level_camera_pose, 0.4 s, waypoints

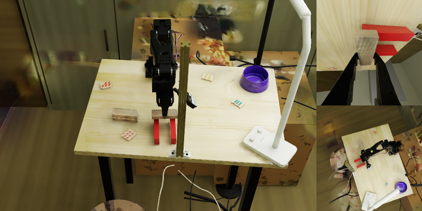R 12 937 833, -1 100 1, 3 1 -100, 24. Camera 991, 0 74 67, 100 1 0
R503734458499600501503501400024

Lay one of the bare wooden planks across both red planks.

R503736458499600500503500400037
